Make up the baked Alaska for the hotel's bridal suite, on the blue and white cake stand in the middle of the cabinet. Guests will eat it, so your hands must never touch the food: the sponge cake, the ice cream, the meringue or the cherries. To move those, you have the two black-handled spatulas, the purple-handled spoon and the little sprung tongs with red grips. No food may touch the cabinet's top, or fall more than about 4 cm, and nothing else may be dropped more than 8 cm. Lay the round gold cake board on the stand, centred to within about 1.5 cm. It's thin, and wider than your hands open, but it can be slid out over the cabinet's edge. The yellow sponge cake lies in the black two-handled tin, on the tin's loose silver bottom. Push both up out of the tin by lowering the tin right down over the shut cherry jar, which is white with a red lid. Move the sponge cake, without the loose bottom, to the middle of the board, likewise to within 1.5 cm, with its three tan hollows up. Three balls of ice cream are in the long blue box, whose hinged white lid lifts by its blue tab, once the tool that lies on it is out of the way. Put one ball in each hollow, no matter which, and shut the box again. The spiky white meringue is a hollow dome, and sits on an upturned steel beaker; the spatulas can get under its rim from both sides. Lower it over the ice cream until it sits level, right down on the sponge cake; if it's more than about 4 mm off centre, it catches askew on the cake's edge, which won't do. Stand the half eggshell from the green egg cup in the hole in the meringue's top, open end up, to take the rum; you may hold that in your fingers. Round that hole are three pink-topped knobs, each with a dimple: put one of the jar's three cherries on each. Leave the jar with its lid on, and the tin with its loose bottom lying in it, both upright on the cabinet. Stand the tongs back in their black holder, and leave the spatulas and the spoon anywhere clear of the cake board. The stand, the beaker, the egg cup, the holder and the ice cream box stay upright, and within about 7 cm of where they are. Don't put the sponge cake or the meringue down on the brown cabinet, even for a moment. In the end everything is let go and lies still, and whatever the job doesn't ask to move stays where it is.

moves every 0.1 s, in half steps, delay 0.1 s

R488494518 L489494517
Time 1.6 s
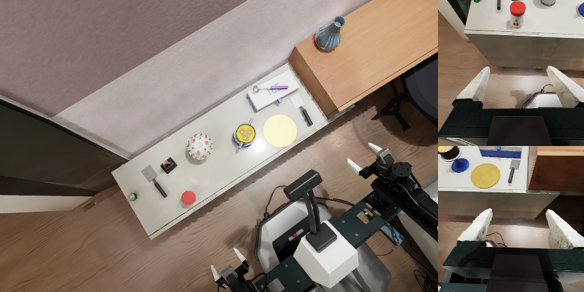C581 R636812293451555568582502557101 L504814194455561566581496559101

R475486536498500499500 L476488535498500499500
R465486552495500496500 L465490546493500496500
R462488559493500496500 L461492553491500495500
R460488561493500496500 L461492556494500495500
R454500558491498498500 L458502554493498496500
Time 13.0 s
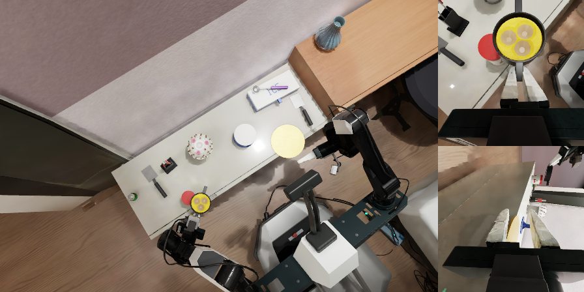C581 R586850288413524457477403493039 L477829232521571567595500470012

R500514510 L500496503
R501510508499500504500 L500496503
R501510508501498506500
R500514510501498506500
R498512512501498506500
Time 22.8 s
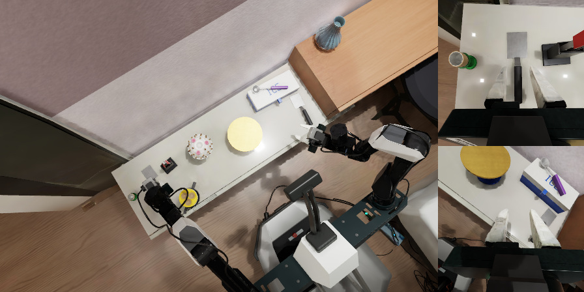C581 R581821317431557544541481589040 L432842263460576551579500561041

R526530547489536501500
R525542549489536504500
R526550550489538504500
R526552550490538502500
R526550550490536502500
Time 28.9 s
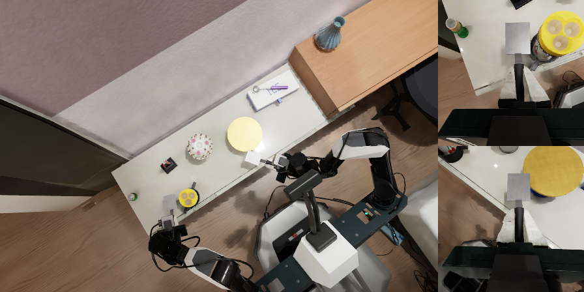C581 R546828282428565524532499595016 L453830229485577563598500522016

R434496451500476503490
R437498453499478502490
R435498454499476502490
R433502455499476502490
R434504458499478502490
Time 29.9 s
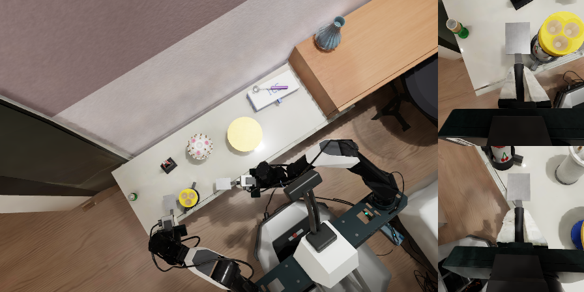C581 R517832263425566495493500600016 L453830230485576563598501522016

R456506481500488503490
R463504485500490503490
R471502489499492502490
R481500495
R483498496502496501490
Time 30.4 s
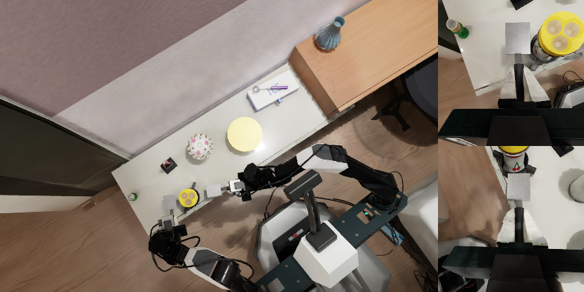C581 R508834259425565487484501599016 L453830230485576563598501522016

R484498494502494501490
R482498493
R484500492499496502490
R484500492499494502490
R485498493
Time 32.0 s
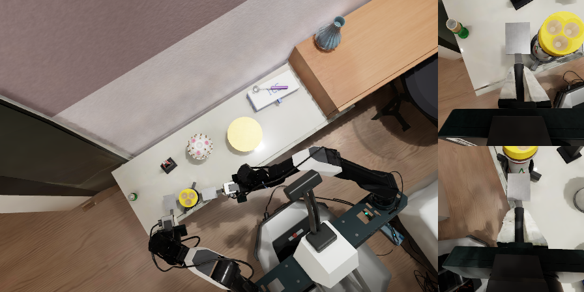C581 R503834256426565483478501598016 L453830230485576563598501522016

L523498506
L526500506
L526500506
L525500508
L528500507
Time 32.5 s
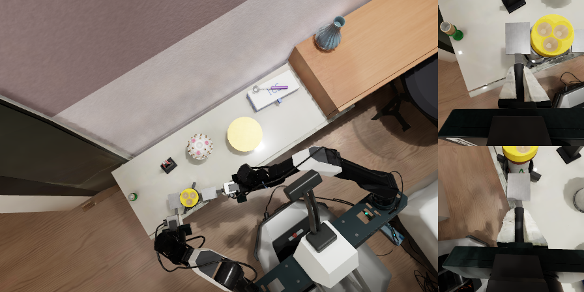C581 R503834256426565483479500598016 L458830231486575565598500521016

L529500506
L528500507
L528500507
L528500507
L528500507
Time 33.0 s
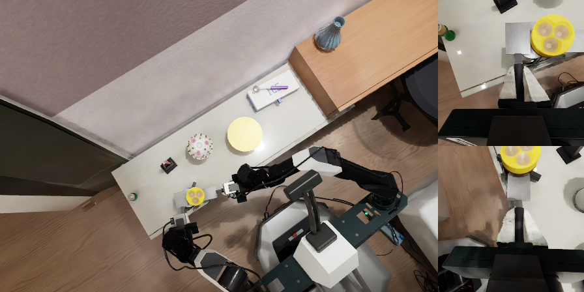C581 R503834256426565483479500598016 L464830232486575565598500521016

L528500507
L528500507
R491496498 L526500506
R485494496 L523500506
R488494495 L516500503
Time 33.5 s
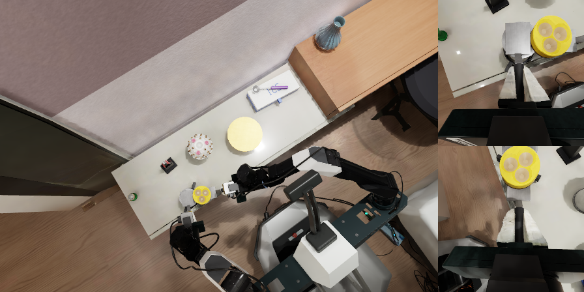C581 R502834257426565483479500598016 L471830234486575565598500521016

R489496494 L503500500
R488496493 L490500497
R487494494 L485500496
R493496496 L481500498
R497496497 L481500498
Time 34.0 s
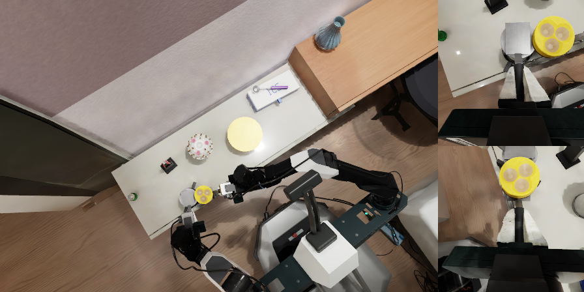C581 R500834256426565483478500598016 L470829234486575565598500521016

L487500497
L493502496
L496502499
hold
hold
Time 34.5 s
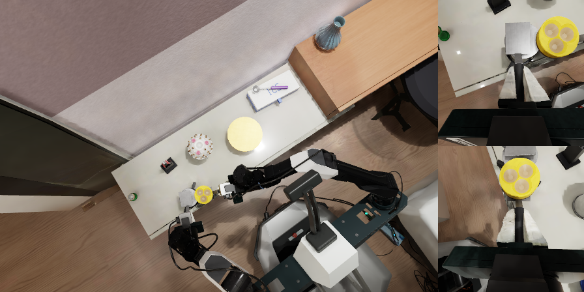C581 R500833256426565483478500598016 L468829233486575565598500522016

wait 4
R503490503
R505480504
R510476513
R514478524
R526486544
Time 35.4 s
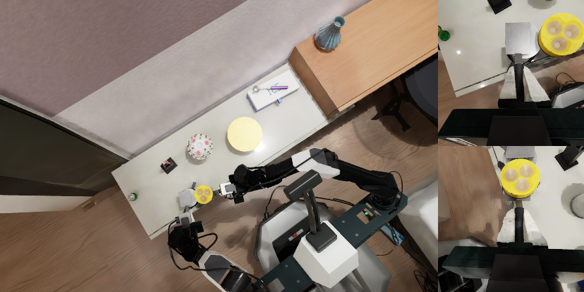C581 R501831256426565483478500598016 L468829233486575565598500522016

R532492558
R538494573 L491486498
R541494573 L485470496
R528492554 L486472499
R529492553 L509478515
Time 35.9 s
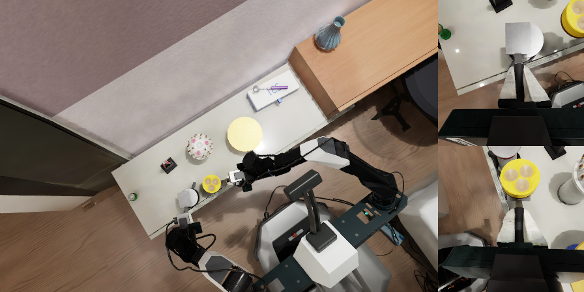C581 R510831270427566483479501598016 L466826233486575564598500522016

R535494558 L532488524
R529494550 L533490522
R526496553 L545494530
R529494550 L558502537
R530494551 L565498544
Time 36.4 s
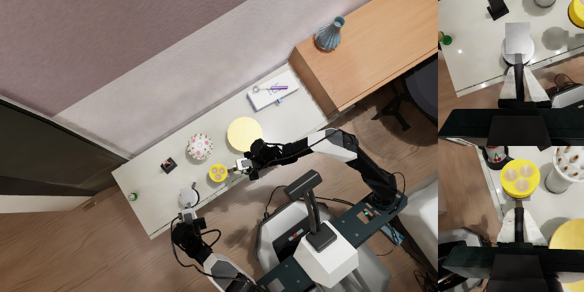C581 R517830279426565482477502597016 L474825239484576564597501523016

R529494555 L568500543
R529494553 L570502545
R532494552 L575502547
R522494536 L553500531501504496490
R521496538 L553502531501504496490
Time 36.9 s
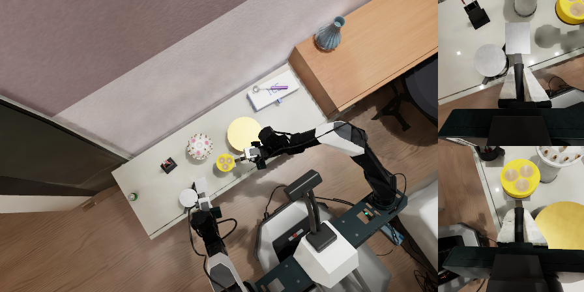C581 R523830289426565483478501598016 L486825247484575564597501522016

R525496542 L555502537
R533496551 L571500549
R523496538 L550500534
R522496536 L551500532
R528498539 L555500537
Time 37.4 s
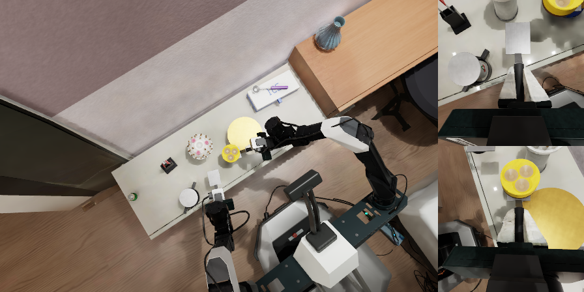C581 R529830298426565483479501598016 L498826255485576564598501522016

R533496551 L571498549
R523496538 L550502531
R522494536 L550500531
R527496540502498501490 L556500536
R533496551 L573500547
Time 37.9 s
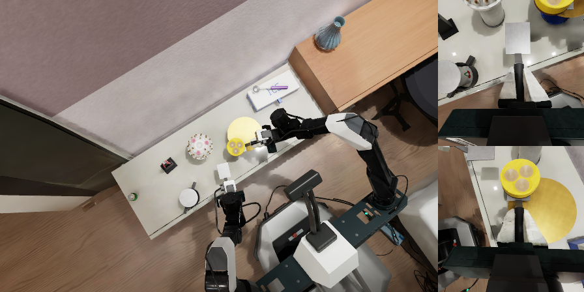C581 R534830305426565482478502597016 L509827263484575564597501523016

R521494541 L551502529
R519492537 L550500528
R522492536 L554498535
R525494542 L564500542
R517494532 L546504525
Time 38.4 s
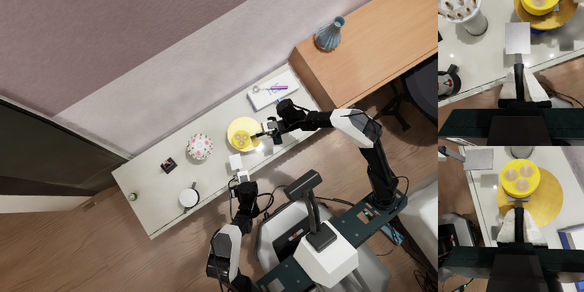C581 R540830314426565482477502597016 L522827272485575565597500522016

R512494523 L536502519
R510494519 L533498520
R509494518 L533496522
R509494518 L530500517
R508494512 L524500512
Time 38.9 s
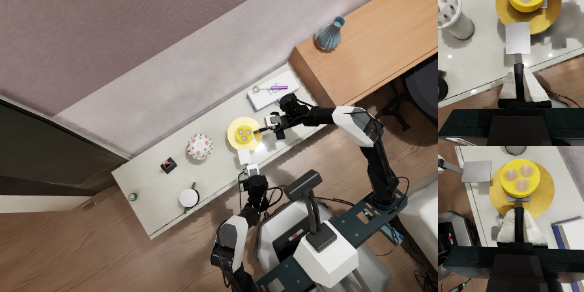C581 R543831318426565482478502598016 L530828277486575564598500521016

R505492509 L515498507
R503492505 L513498506
R502492504 L514498509
R502494504 L516498508
R502494504 L518500507
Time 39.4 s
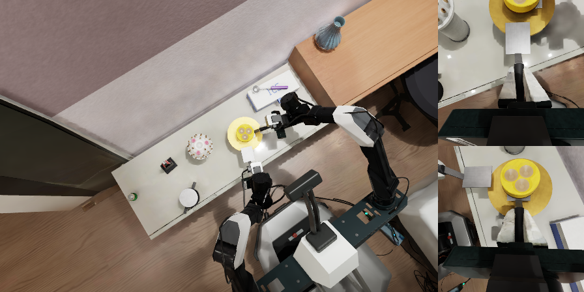C581 R543830319426565483478501598016 L533828279486575565598500521016

R502494504 L516498506
R500496503 L511496506
L506498502
hold
L503498500
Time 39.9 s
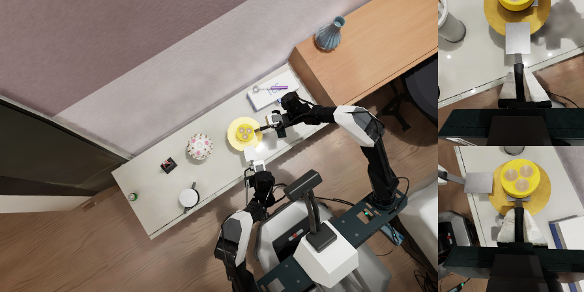C581 R543830320426565483478501598016 L535828280486575564598500521016

L503496500
L503496500
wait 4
R501510498 L497508510
R501520498 L492516522499500502490
R503528497 L490514525
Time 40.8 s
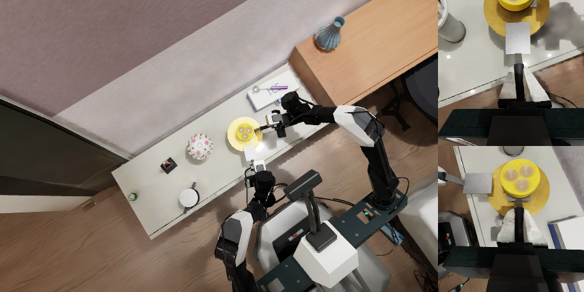C581 R543830320425564483478500598016 L535828281485575565598500522016

R504532495 L491514521
R506520484 L495508512
R506508474 L495504506
R507502470 L499504502
R504498467 L497504500
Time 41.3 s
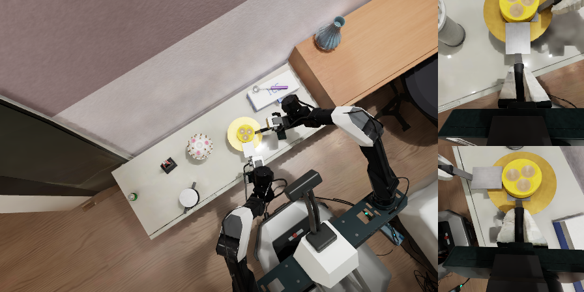C581 R544834318426565484478500598016 L534830284485575564597501522016

R507500467 L499504502
R507502467 L499504502
R507502467
R507500467
R505500478
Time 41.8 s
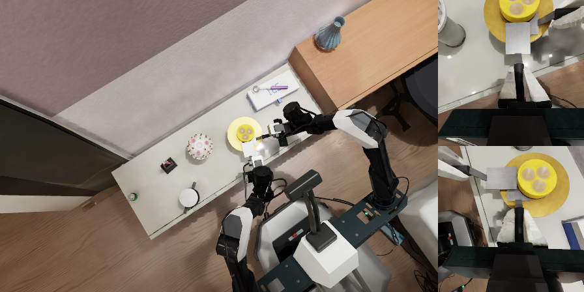C581 R546833310425565484478500598016 L533830284485575564598501522016

R504500480
R504502480
R505502478
R503504484
R504502485
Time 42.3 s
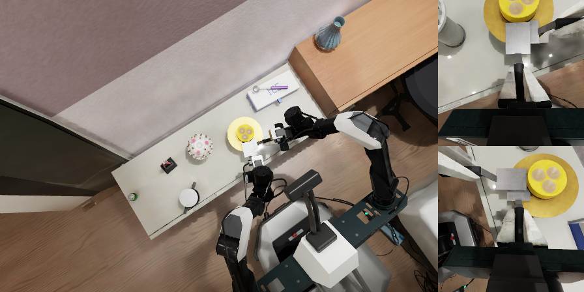C581 R547833307425564483478500598016 L533830284485575564598501522016

R503502484
R505502481
R503502484
R503502490
R501504496
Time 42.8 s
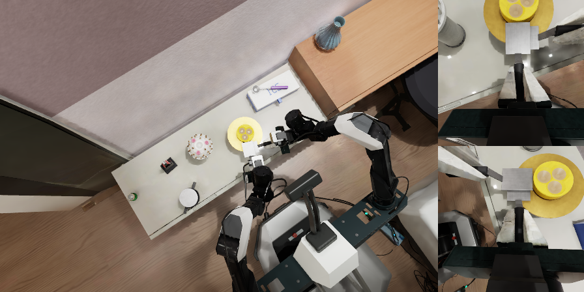C581 R547833304425564483478500597016 L533830284485575564598501522016

R501504496
R501504496
R503504497
R503504497
hold
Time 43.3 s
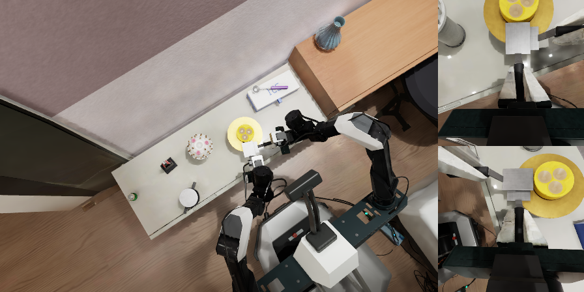C581 R547833304425564483478500598016 L533830284485575564598501522016

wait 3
R499482494 L502480488
R500462490 L503460477
R516452490 L501442467
R531452497 L498434462
R555472506 L474456456
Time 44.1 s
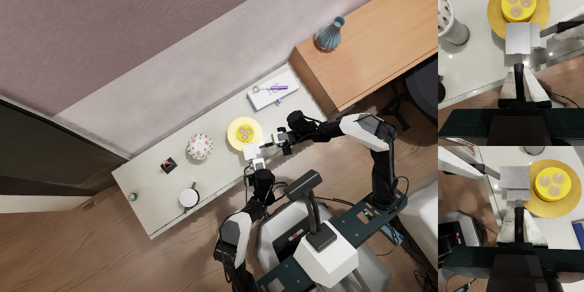C581 R550826302425564483478500598016 L533822279485576564598501522016

R572490513 L456480450
R573500519 L447496451
R570506522 L443498453
R571510525502500501490 L441498452
R574516527 L438498449
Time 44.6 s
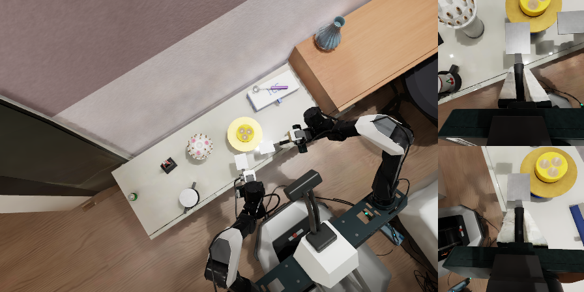C581 R566826305425564481477501597016 L522820268486576564598501521016

R560534528501498498490 L440498450
R547550531501496498490 L440498453
R543564530500496497490 L442498454
R532570527498496496490 L452496463
R522564523498496496490 L466496472
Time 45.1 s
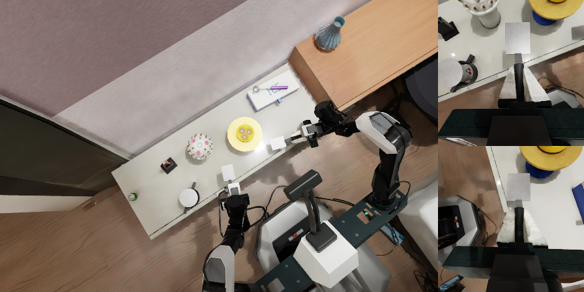C581 R577836311426564479473500596016 L509820257486576564598501521016

R515554520 L475498480
R509538518500498500490 L483500483
R505530512 L489500491
R505526509 L497498497
R505524507500498500490
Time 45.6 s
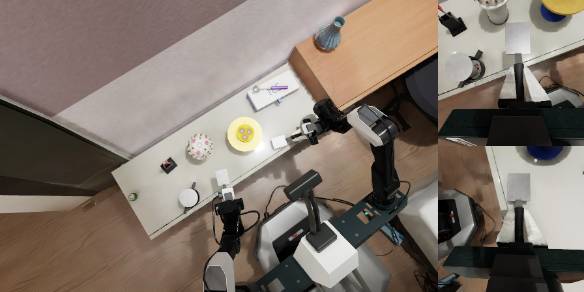C581 R579846314427564477471500596016 L506820254485576564598501522016

R503520505
R502516504
R502516501
R502516501
R503518500
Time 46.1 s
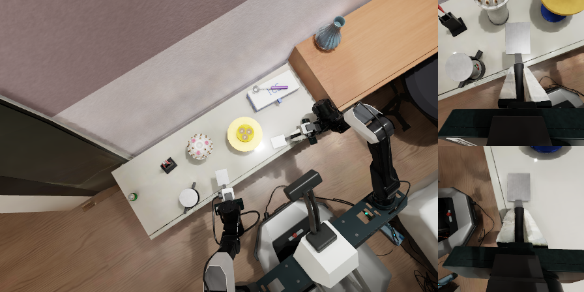C581 R579849315427564477470500595016 L506820254485576564598501522016

R504514498
R504508498
R503504500
hold
hold
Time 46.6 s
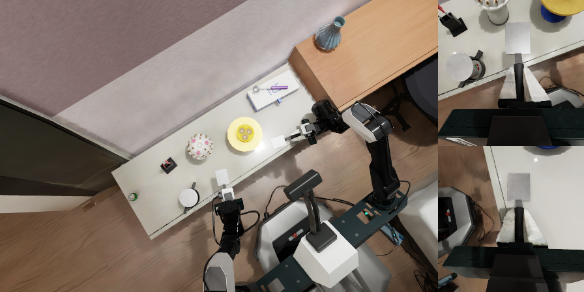C581 R579851314427564477470500595016 L506820255485575564598501522016

hold
hold
hold
R502502501498500499525
R502500501498500499525
R501500498498500499520
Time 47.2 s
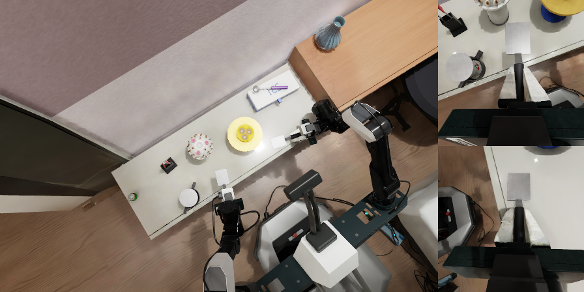C581 R580851315427564477470500595028 L506820255485575564598501522016

hold
hold
hold
hold
R499478502
